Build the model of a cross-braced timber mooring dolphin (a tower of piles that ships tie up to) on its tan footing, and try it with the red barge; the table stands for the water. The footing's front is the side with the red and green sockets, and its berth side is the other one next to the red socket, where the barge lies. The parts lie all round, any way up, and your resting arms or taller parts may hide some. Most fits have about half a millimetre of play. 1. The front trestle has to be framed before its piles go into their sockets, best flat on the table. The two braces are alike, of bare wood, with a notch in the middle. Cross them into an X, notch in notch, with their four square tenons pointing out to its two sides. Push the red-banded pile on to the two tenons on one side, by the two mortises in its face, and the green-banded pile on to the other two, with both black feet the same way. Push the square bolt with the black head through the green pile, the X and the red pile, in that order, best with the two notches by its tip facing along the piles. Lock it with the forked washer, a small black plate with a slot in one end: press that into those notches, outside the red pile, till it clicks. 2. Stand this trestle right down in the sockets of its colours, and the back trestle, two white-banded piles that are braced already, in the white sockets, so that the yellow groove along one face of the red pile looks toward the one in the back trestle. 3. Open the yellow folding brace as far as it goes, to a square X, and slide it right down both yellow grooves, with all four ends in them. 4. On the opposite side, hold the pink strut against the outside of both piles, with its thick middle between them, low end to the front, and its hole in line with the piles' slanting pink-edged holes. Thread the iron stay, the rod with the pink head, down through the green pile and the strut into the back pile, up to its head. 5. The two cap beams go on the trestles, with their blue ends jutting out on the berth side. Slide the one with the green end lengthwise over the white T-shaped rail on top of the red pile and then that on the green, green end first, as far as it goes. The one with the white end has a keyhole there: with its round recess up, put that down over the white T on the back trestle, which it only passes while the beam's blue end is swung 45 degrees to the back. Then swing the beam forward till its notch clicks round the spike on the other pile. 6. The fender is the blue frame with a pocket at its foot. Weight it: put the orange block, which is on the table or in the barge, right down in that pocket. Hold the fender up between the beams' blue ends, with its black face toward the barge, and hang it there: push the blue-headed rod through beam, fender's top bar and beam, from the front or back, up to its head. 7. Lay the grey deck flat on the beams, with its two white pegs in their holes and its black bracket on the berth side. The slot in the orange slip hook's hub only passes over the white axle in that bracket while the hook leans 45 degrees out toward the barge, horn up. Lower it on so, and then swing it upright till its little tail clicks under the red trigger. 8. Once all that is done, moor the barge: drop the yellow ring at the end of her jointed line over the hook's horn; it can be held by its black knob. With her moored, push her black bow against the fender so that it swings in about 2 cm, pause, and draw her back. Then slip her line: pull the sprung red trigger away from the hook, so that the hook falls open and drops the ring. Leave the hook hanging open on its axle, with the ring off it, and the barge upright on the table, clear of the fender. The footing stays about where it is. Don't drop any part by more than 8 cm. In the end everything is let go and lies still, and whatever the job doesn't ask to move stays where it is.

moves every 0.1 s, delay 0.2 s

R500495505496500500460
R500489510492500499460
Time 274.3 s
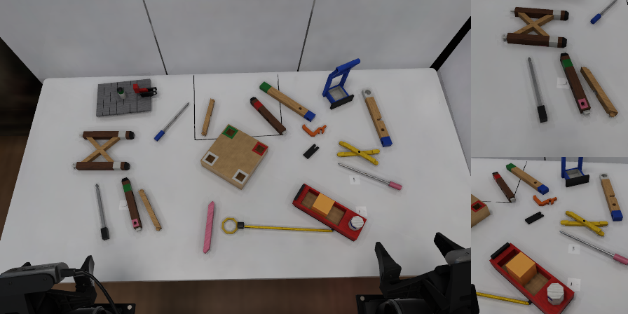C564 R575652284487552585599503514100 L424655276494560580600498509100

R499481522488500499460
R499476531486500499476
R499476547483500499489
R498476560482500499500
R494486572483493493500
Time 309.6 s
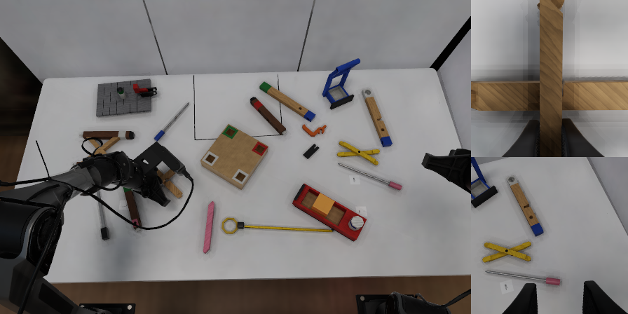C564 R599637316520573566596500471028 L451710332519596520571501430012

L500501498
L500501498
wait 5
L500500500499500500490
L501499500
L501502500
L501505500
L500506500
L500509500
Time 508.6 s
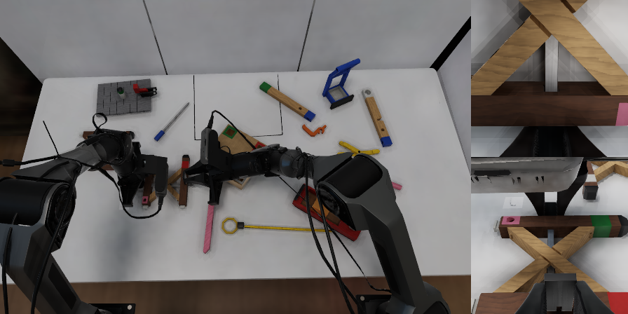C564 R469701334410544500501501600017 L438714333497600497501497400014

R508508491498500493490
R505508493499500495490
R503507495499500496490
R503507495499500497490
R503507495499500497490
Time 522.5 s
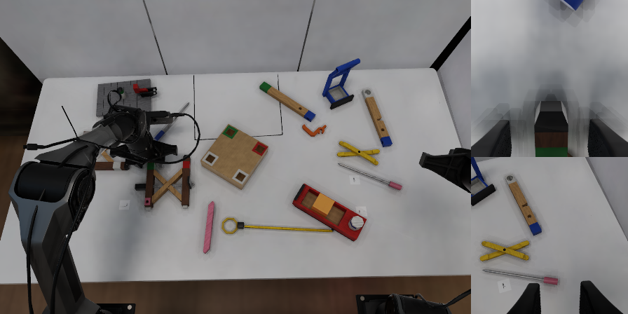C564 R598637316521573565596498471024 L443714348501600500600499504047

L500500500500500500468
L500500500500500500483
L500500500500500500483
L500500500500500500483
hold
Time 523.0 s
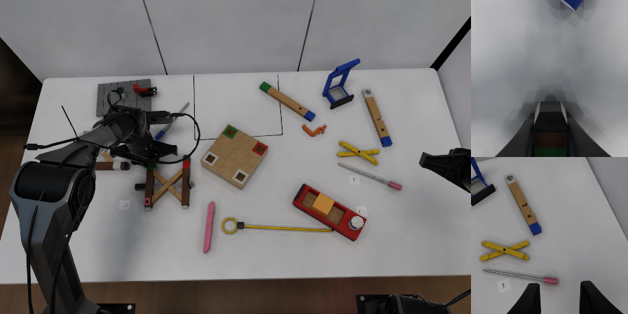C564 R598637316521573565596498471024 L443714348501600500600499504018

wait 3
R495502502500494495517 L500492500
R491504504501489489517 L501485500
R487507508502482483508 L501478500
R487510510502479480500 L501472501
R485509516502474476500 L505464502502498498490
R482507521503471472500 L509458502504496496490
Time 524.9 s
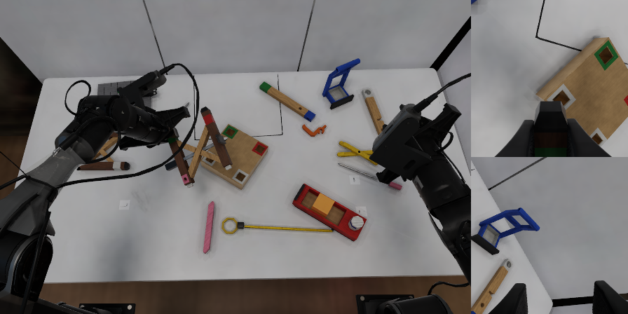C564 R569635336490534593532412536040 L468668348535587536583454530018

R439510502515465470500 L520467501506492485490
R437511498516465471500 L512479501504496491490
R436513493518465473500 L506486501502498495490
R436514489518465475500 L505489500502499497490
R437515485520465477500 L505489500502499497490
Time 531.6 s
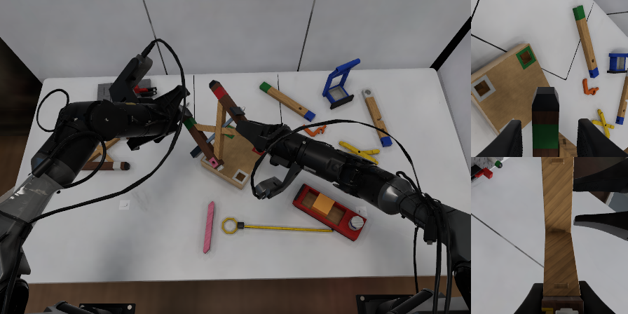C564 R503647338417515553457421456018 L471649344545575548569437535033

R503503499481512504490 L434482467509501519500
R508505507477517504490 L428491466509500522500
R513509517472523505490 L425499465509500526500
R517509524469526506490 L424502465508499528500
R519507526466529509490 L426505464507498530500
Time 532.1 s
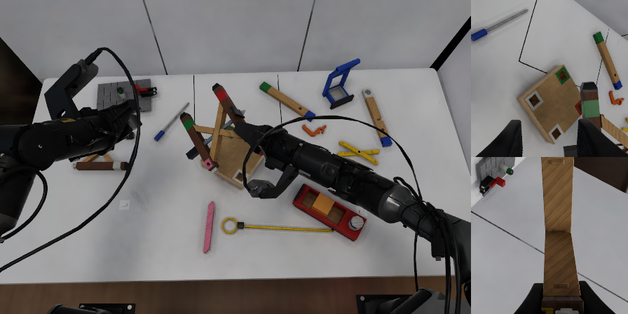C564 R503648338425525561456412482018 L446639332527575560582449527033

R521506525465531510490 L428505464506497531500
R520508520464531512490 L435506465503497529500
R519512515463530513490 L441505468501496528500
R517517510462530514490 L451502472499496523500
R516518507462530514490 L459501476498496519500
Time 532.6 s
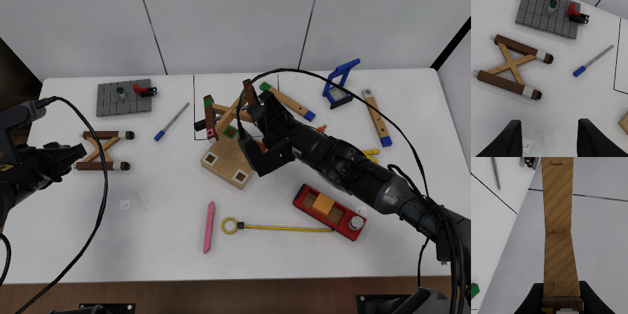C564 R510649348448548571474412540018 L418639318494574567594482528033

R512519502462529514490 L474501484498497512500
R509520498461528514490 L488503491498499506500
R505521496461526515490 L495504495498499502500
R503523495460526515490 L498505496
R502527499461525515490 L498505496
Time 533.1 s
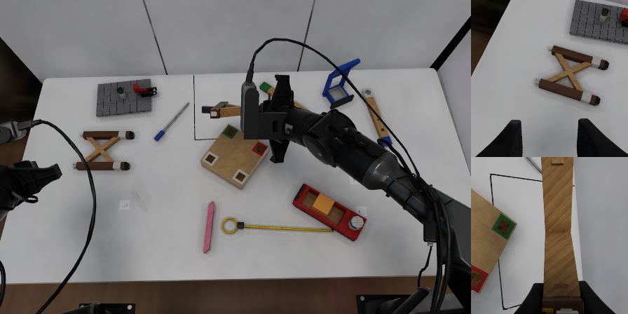C564 R513655350462573557514444582018 L409637312481572567595497531033

R501530503462525515490 L498505496
R504537512467523513490 L498504497
R507542519472521512490 L499502498
R508543514482513507490 L499501499
R507542507491506503490
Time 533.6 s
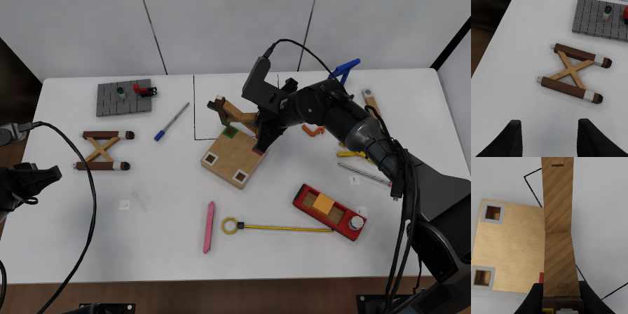C564 R513668354460586531551493586018 L408638312480573566595498532033

R504527501497501500490
R503515499
R503507498
R502504497
R503504497
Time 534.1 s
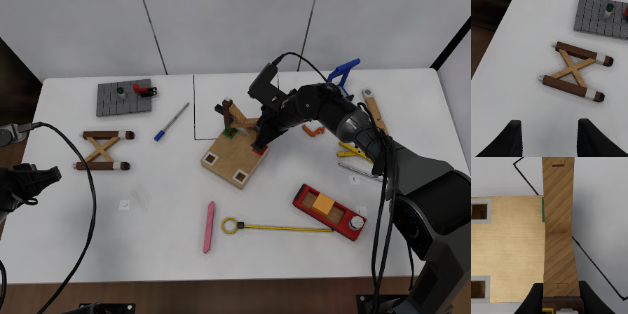C564 R514677357460587528557500582018 L408639311480573565595498532033

R503503497
R502503498
R502502498
R502501498
hold
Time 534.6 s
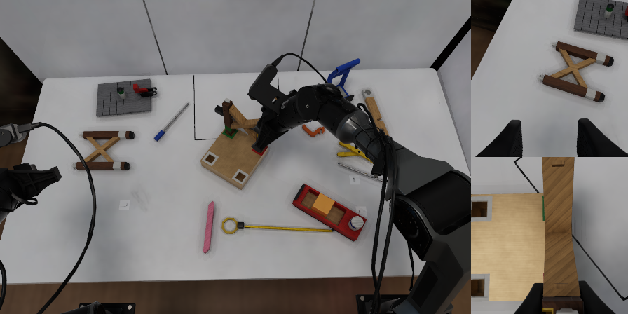C564 R514678356460587527556500583018 L408639311480573565595498532033

hold
hold
hold
hold
hold
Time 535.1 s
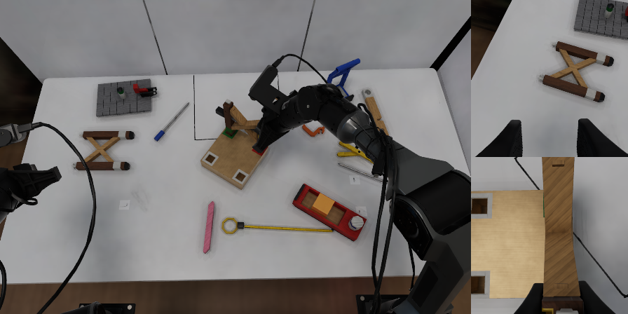C564 R515679356460588526556501583018 L408639311480573565595498532033

R499498502500500502490
R498497503501501503490
R498497503501501503490
R499498503
R499498503
R499497503
R499497503
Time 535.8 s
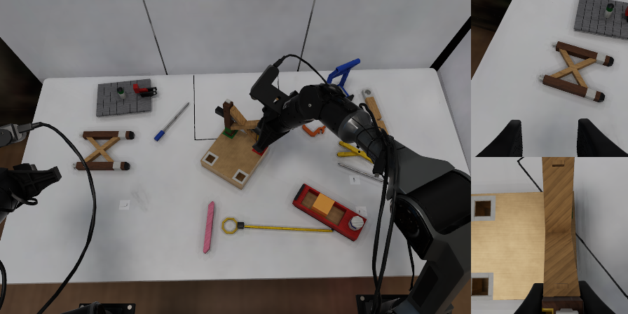C564 R514678356458587526556503583018 L408639311480573565595498532033

R499497503
R499498503
R499498502
hold
hold
hold
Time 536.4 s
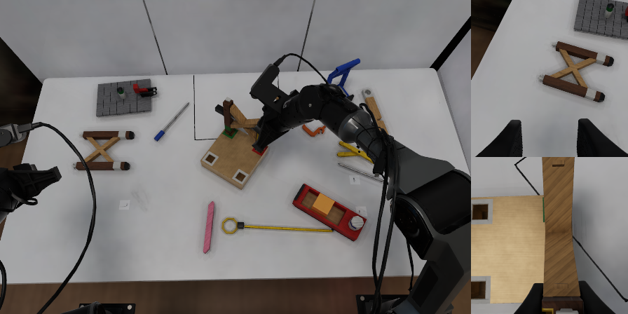C564 R514678356458587527557502582018 L408639311480573565595498532033

R500502500500499499490
R500505499
R500508499500499498490
R500507499
R500509499
R501512499
R501513499
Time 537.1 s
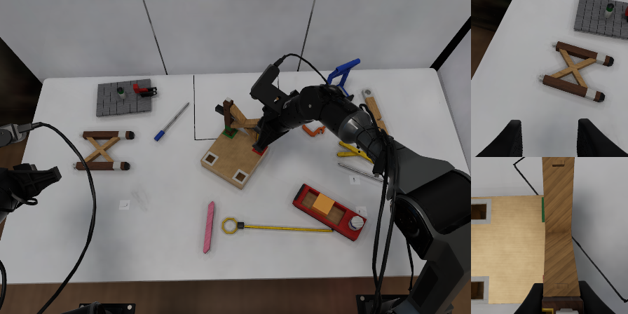C564 R514679357458586528557501582018 L408639311480573565595498532033

R500514499
R500515499
R500514499
R500515500
R500516500
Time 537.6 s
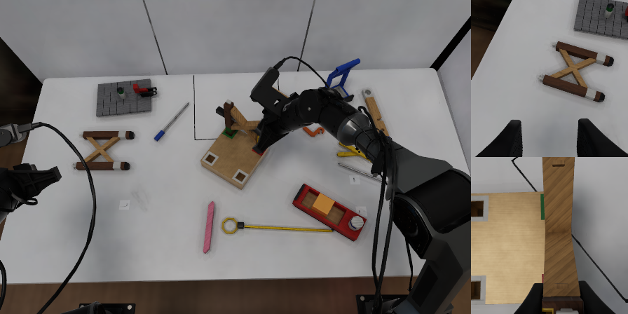C564 R514681356458587528557501582018 L408639311480573565595498532033

R500515500
R499514500
R500514500
R500513499
R501513498
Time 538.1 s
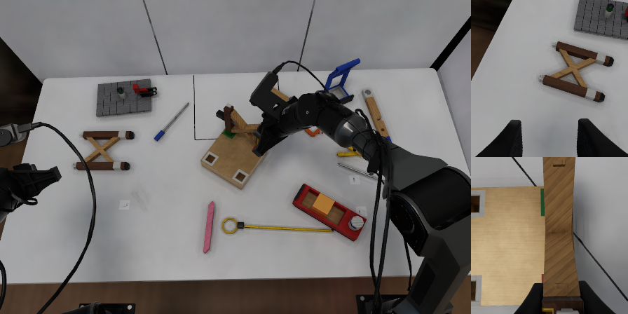C564 R514685356459587527556501583018 L408639311480573565595498532033

R501514497498500498490
R501513497497500498490
R502514495496499497490
R503515494496499497490
R503515493496499497490
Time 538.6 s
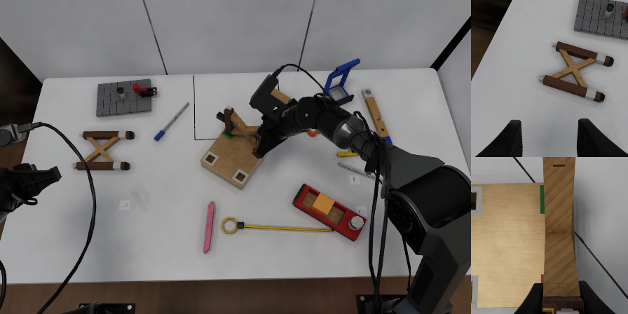C564 R514687356459587528556501583018 L408639311480573565595498532033

R503517492495499497490
R504520491494498496490
R505520490494498496490
R505522489493498496490
R506525488493498495490
R506526487492498495490
R506525488492498495490
R506525487492498495490
R500500500500500500490
hold
R501503499
R501503499
R501503499499500499520 L500505504499496495491
R501503499499500499520 L500510508497492489491
R501503499499500499515 L499514512497487482495
R501503499 L500519515495483477500
R506493496 L500521518495478473500
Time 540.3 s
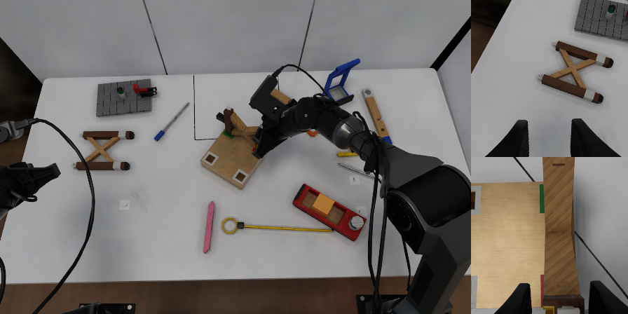C564 R514687356459587528556501583036 L407640313481575563592492538025

R511483493 L500523521494474470500
R519472487498501499500 L498525523493470468500
R526466482498502499500 L498525523493468466500
R537463476497506498500 L498525524493466466500
R546462472497509498500 L499526525492466467500
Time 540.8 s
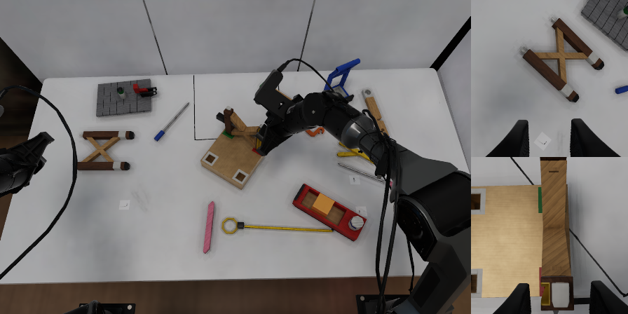C564 R517679355458586529557500582036 L405649321492585552568467565025

R556463471497515498500 L499528526491465467500
R562466471497518498500 L498529527490465468500
R566470471498522499500 L498532528490465468500
R568473470499525499500 L499533529489464469500
R569477469500528500500 L500537531489464469500
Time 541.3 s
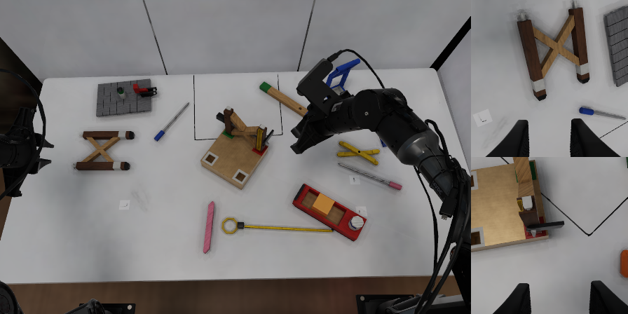C564 R538661346465586536571499571036 L403661332508591542511458590025

R569479468501530500500 L501540533489464470500
R569482466502533501500 L504546536489465470500
R569483465503535501500 L507550539489466472500
R567485463505536501500 L509550538491471477500
R566485462506537501500 L510548535492476481500
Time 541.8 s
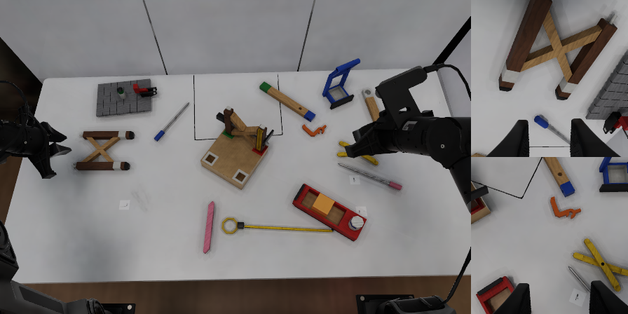C564 R570647334485583554595498530036 L402682346529589535448484584025

R559486464506534501500 L513541528495485488500
R552487466506532501500 L516535522498492494500
R541488471506526501500 L513520514500497497500
R534489475506523501500 L508509508
R521495484502514500500 L505502504
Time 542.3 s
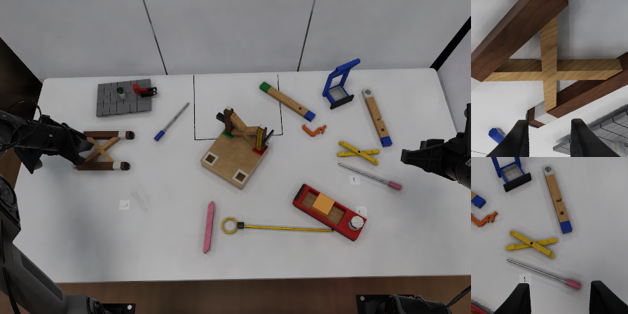C564 R594638321512574566599499483036 L405699357535587536430499572025

R511501492499507500500 L504499502
R505505496498503500500 L504499502
R503505497 L504499501
R502505498 L503499501
R502505498 L502500501
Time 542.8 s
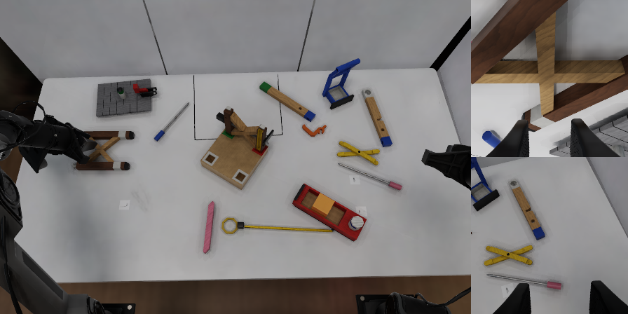C564 R599636317520572567596500472036 L406700357536586536430499571025

R502504498
R501503499
R500502499
hold
hold
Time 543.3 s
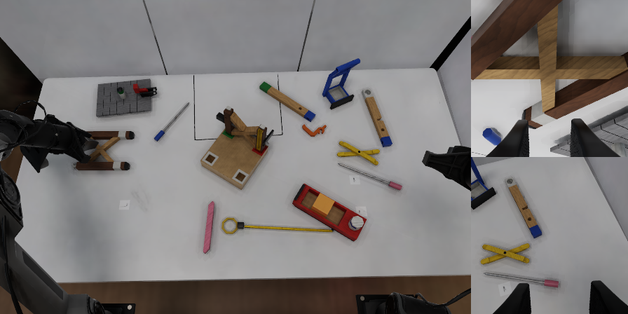C564 R599637317521573566596500471036 L407700357536586536430500571025

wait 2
L504510503
L508518506
L507517506
L507517505
L506516504
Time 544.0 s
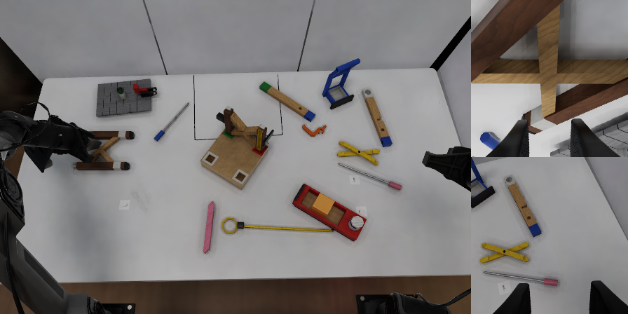C564 R599637317521573565596499470036 L408704359536586536429500571025

L506516504
L506515503
L503509501
L503508501
L503508501
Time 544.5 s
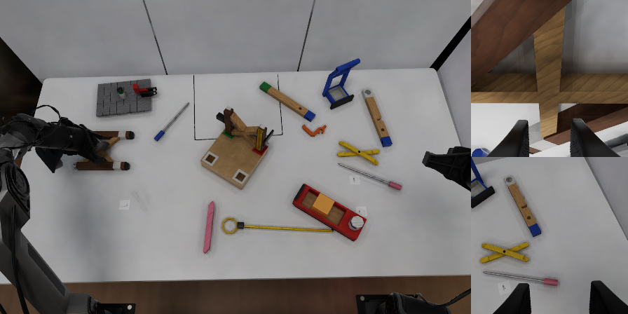C564 R599637317521573565596499470036 L410709361536586536429500571025

L504509501
L504509502
L503508502
L502506502
L501503501
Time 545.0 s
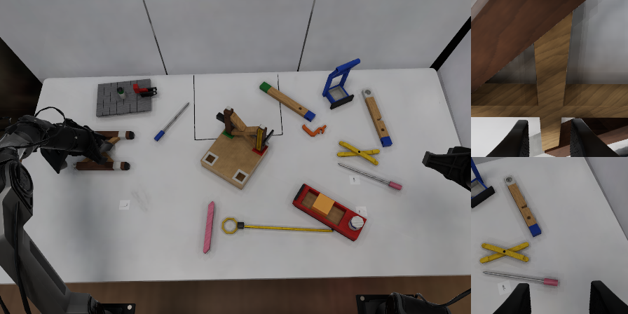C564 R599637317521573565596499470036 L412712362536586536429500571025

hold
hold
hold
L500499501501500501475
L500499501500500501475
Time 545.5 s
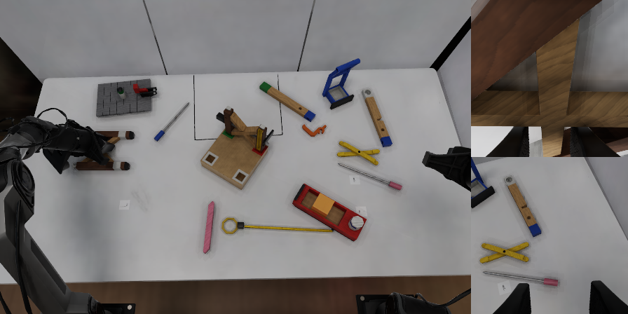C564 R599637317521573565596499470036 L412713362536586536429500571025

L500499500500500500489
L500499499500500500489
L499499500500500500489
L499500500
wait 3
L500492500
L500485500
L500478500
L500474499
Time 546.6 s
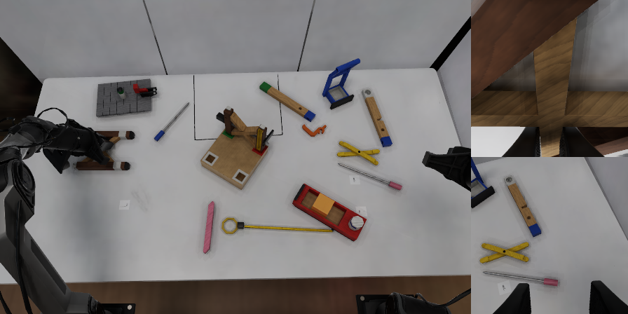C564 R599637317521573565596499470036 L412712362535586536429500570012

L507471495501505504490
L514471490501508508490
L521469485503513516490
L525470480504516521490
L523471482509520527490
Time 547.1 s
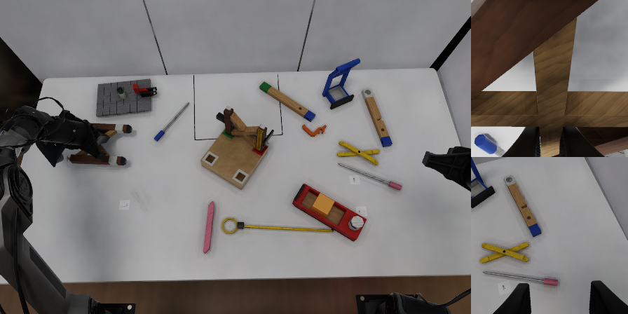C564 R599637317521573565596499470036 L415701361531588536434492575012

L519471487513523531490
L518471494518526532490
L519471500521528532490
L525471504524530530490
L530470507526532528490
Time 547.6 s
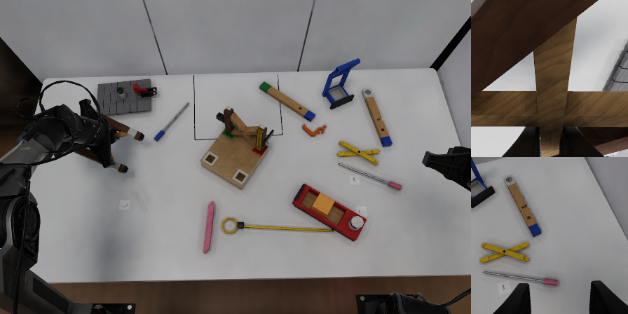C564 R599637317521573565596499470036 L424690356510590543467462586012

L539470508527535524490
L546470507527536521490
L556473503527538519490
L563475499527540517490
L570479491526541513490
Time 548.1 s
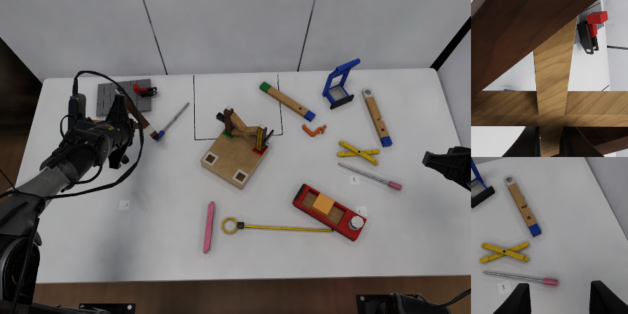C564 R599637317521573565596499470036 L441678359509571570530431566012

L574483484525543511490
L577489476524543509490
L579493469523544506490
L577501462522544504490
L574509457520544502490
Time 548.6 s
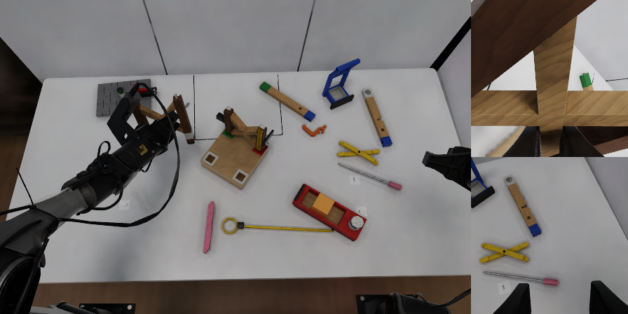C564 R599637317521573565596499470036 L470673353543551575564425514012

L563519459516538500490
L554525463514534498490
L534530477510521497490
L517533487506511497490
L507521494504504498490
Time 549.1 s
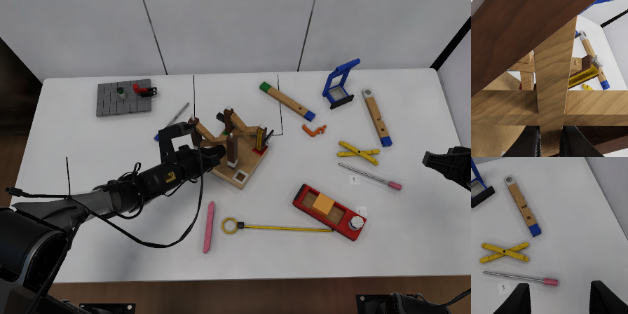C564 R599637317521573565596499470036 L495682340576538553560427466012

L502508498
hold
L502497499
L502498498
L501499498
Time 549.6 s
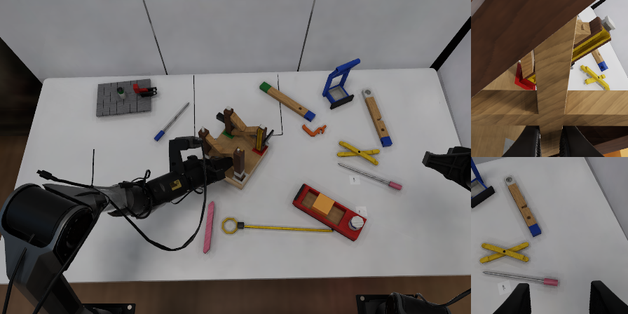C564 R599637317521573565596499470036 L496688339577536552559428463012

L501499498
hold
hold
hold
hold
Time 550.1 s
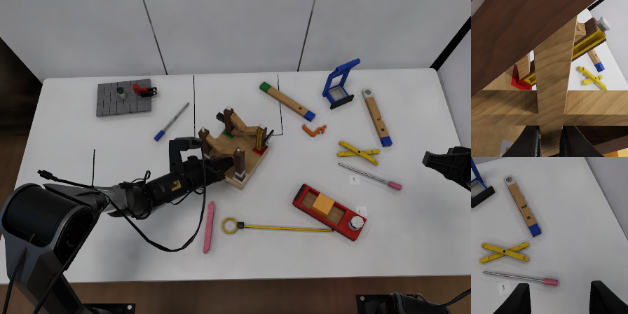C564 R599637317521573565596499470036 L497687339578535552558428462012

L501504500
L502506501
L502505501
L501505501
L501505502
L500505502
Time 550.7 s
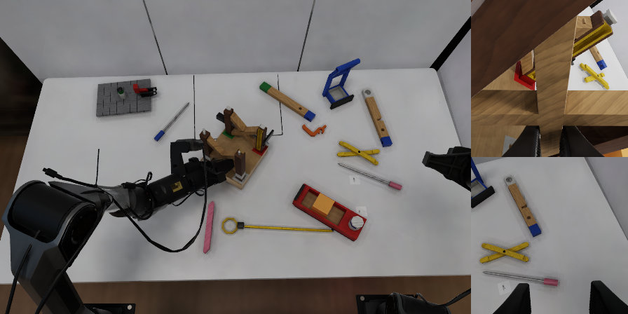C564 R599637317521573565596499470036 L497689338578535552558428462012

L500506502
L500508501
L500508501
L500509501
L500511500
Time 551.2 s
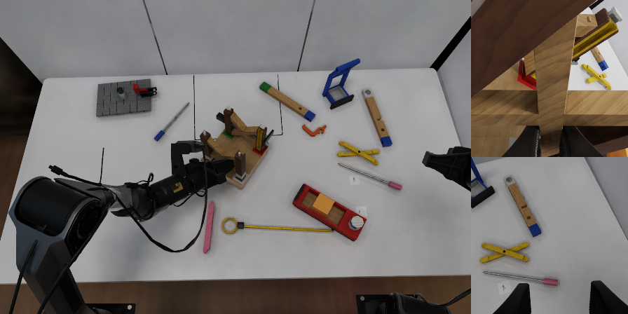C564 R599637317521573565596499470036 L497691339578534553557428461012

L500500500500500500490
hold
hold
hold
L501501500498500501490
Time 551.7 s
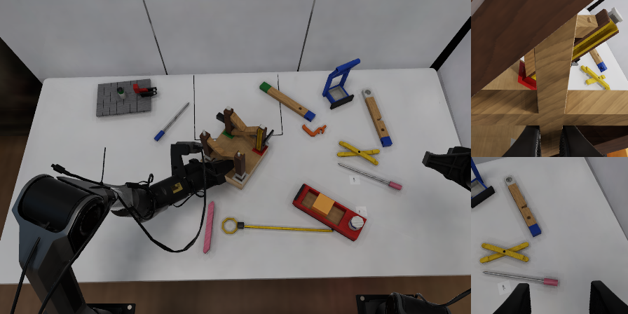C564 R599637317521573565596499470036 L497691339578532553557428460012

L501501499497501502490
L501500500497501502490
L501500500
L500503498
L499505497498500502490
L498508497498500502490
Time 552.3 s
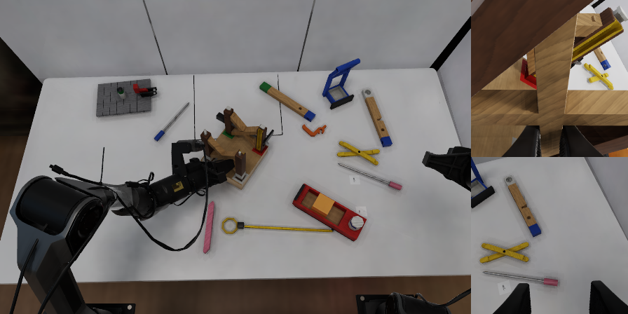C564 R599637317521573565596499470036 L497691339578535552558428462012

L498510495497501503490
L497513495497500503490
L497515495497500503490
L497518495496500503490
L496519495496500503490
L497519495496500502490
L497518496497500502490
L497518497497500501490
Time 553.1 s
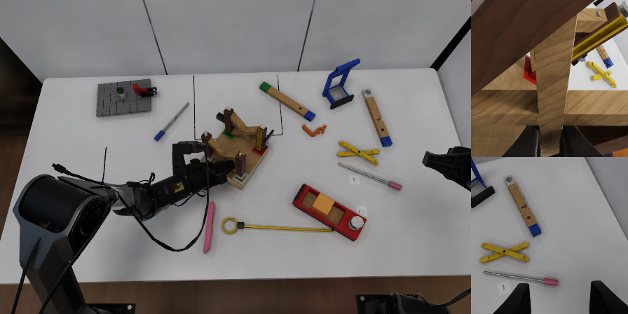C564 R599637317521573565596499470036 L497693339578536552559429462012

L497517497498500501490
L497516498
L498515498499499500490
L497515497498499501490
L496515496497499502490
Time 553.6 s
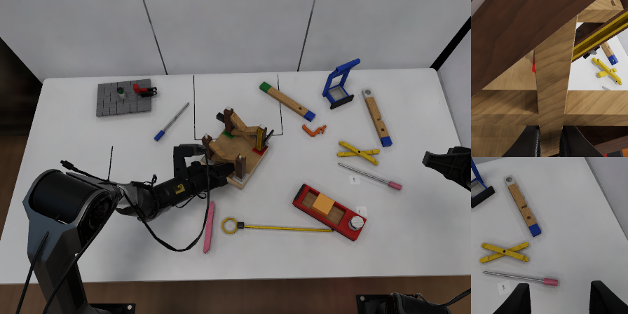C564 R599637317521573565596499470036 L497696339578536552559429462012

L495516495496500503490
L496516495496500503490
L495518494495499503490
L494521493494499504490
L494523492493500504490
L493525491493500505490
L492528490492499506490
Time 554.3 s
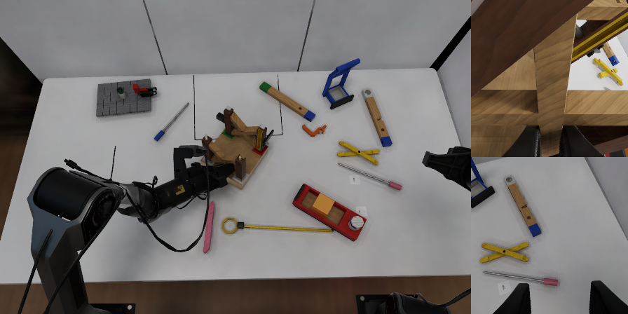C564 R599637317521573565596499470036 L497697339578535552558428462012

L492529490492500506490
L491532489491500507490
L491534488490499507490
L490536487489499508490
L490536487489500508490
L490536487490500508490
L491535487490500508490
L490535488490499508490
L491535487490500508490
L491535487490500508490
L491535487490499508490
L491535487490500508490
R497511505495499502540 L495518494495500504514
R494521509491498504540 L500502500499500500507
R490529518486497507540 L500504499
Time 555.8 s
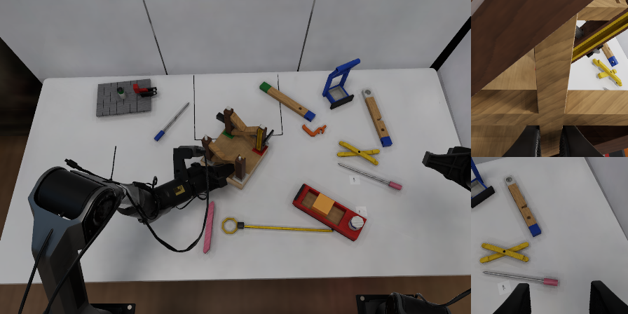C564 R599637317520573565596500471051 L497698339578535553558428462014

R489534525483497508529
R486537535480497509516 L493496497501500500500
R483538543479498510505 L488491495502500499500
R481543547478499510500 L483490491
R480545549479500509500 L480489489
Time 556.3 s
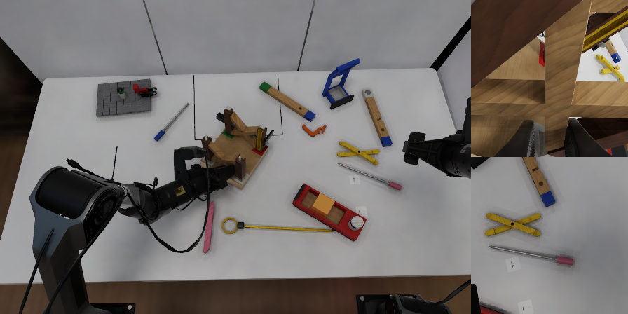C564 R595651326511588546597501475098 L497698338577536552558428463019

R479550546480501508500 L477484487503500502500
R479553543481501507500 L474480485504500504500
R480555537483502506500 L465472488508497509500
R482556533484502505500 L457470491511494514500
R485553525487503504500 L443469499513488521500
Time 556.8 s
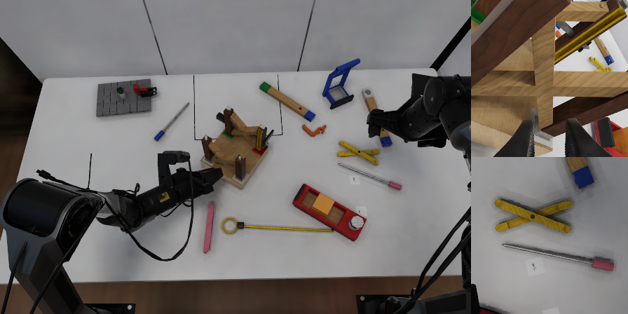C564 R587676347502599514597502475099 L487690333576535555561431461019

R489550520490503503500 L433470506514483525500
R493543512494503502500 L425472512512479527500
R495537507497502501500 L421474514510476527500
R496521506 L419475511506475526500
R497510504 L419475508503474525500
